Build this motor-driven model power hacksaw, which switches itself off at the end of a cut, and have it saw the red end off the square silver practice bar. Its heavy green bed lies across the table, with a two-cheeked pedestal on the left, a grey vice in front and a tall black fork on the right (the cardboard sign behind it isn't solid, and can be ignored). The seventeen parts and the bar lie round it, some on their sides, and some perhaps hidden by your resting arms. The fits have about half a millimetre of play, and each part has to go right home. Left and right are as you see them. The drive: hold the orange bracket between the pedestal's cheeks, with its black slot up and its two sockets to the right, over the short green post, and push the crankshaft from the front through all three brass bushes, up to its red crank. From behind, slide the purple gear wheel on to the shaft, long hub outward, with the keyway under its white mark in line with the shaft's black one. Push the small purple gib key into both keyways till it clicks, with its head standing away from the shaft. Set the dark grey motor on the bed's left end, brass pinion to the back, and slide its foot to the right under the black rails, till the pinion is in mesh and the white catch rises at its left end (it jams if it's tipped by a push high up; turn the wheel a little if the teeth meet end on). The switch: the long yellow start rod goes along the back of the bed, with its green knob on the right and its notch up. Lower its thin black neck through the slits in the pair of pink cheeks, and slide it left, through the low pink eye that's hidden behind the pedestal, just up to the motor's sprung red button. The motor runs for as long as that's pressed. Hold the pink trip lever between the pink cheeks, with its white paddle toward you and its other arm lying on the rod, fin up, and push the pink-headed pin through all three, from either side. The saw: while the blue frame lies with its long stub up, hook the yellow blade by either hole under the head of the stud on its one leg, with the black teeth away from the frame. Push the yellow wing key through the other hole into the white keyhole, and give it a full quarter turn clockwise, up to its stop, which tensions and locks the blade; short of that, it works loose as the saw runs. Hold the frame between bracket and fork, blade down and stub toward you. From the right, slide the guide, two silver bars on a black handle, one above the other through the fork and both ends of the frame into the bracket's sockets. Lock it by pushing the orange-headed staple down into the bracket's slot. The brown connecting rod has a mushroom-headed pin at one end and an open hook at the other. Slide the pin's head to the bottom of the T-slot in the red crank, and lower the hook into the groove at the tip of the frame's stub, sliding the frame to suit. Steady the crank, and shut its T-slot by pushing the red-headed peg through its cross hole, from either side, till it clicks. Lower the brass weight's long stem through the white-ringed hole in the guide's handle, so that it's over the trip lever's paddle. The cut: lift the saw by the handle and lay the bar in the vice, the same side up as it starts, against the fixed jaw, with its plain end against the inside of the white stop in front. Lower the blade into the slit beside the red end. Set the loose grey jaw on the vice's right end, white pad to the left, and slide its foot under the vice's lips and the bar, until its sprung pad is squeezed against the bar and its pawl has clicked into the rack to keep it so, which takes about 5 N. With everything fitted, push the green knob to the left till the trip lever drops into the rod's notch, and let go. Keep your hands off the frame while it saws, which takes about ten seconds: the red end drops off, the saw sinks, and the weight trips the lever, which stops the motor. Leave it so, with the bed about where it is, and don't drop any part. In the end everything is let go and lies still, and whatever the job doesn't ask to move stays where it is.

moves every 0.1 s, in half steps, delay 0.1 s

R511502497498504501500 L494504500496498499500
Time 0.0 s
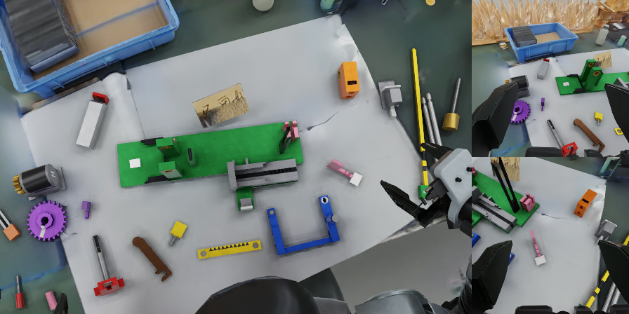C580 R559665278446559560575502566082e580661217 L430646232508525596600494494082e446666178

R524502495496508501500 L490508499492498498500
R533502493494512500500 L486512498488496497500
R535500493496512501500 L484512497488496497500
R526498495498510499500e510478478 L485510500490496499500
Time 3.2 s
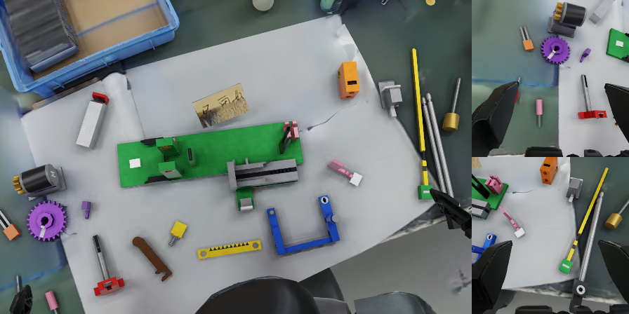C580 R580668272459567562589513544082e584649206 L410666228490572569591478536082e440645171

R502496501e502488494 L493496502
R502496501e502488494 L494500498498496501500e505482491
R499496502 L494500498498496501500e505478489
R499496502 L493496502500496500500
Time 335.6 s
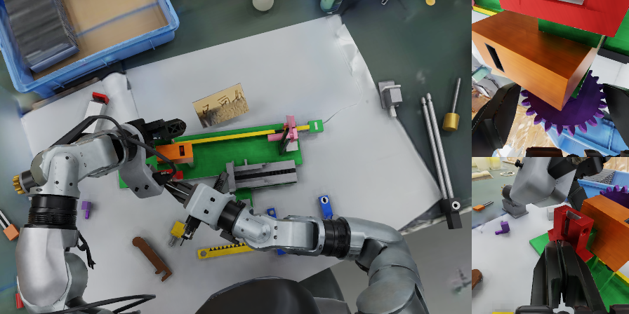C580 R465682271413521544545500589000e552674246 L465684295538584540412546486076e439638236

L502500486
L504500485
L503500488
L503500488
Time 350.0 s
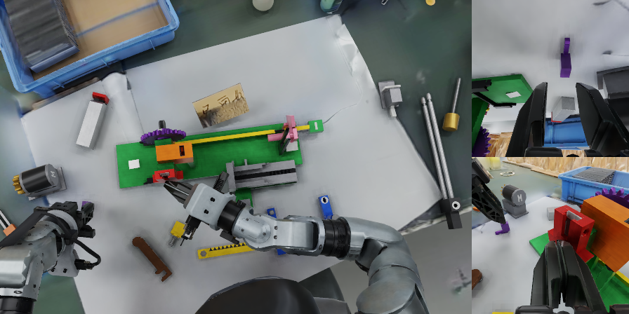C580 R465682271413521544545500589000e552674246 L427697264503590542400500507026e428635206

L499508502
L499510502
L499512502
L498510501
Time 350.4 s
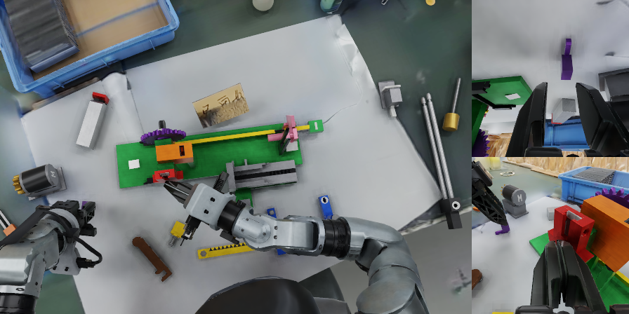C580 R465682271413521544545500589000e552674246 L427698264503590542400500507026e428635207

L498510501
L498510501
L499510502
L499510502
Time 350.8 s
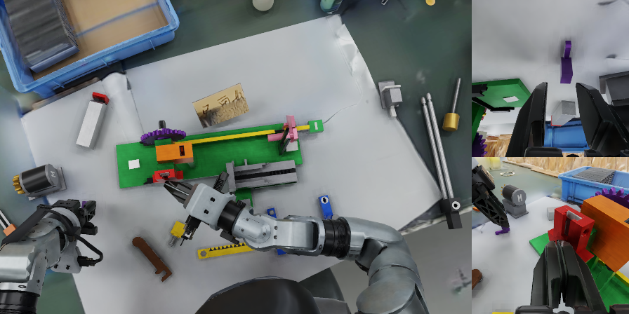C580 R465682271413521544545500589000e552674246 L427699265503590542400500507026e428636207

L499510502
L498510501
L498510501
L498510501
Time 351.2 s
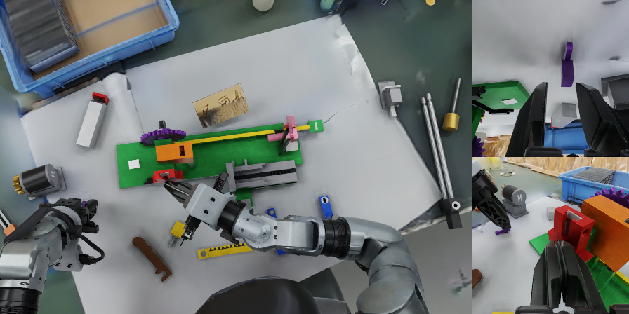C580 R465682271413521544545500589000e552674246 L427701265503590542400500507026e428637208

L499510502
L499510502
L499510502
L499510502
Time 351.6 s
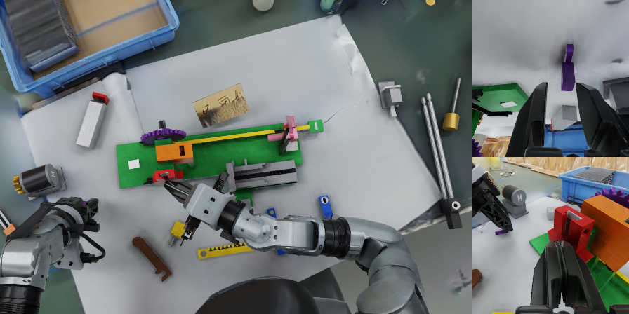C580 R465682271413521544545500589000e552674246 L427702266503590542400500507026e428638209

L499508502
L498504499
hold
hold
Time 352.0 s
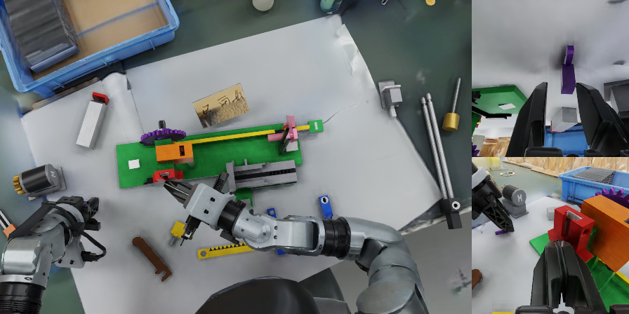C580 R465682271413521544545500589000e552674246 L427703267503591542400500507026e428639209

hold
L499502498500500500474
L498502499502500501474
L498500499502500501488
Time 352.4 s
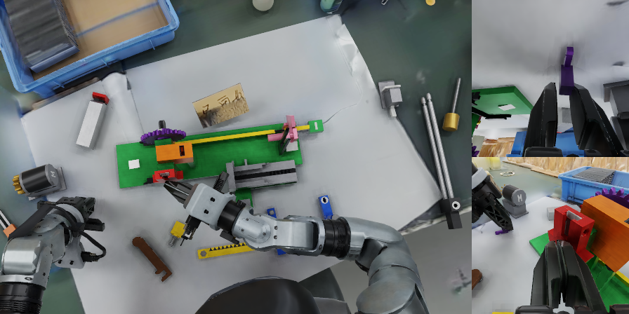C580 R465682271413521544545500589000e552674246 L427703267503590543400500507009e428639209

L501500498500500500492
L501502498498500499492
L501502498500500500492
hold
hold
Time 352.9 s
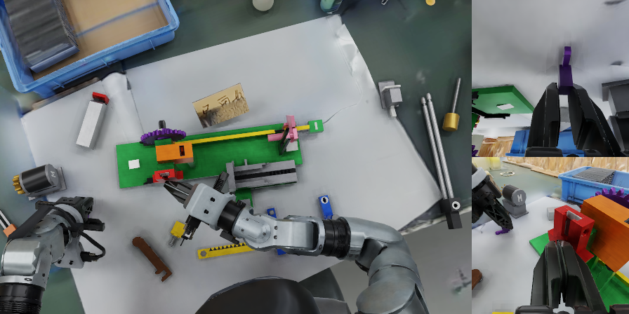C580 R465682271413521544545500589000e552674246 L427703267502590543400500507009e428639209

hold
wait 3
L502480499
L502462499
L502432501
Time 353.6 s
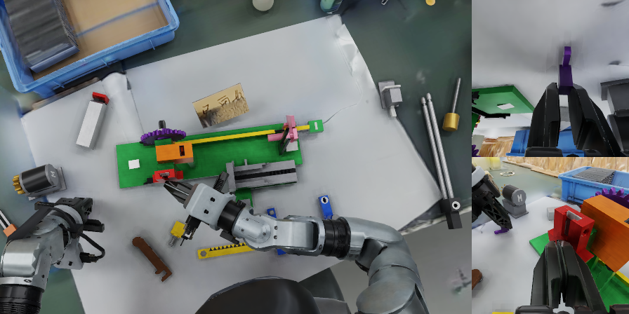C580 R465682271413521544545500589000e552674246 L426701266502591542400499507009e428637208

L505414506
L506406502
L508408500
L506410500
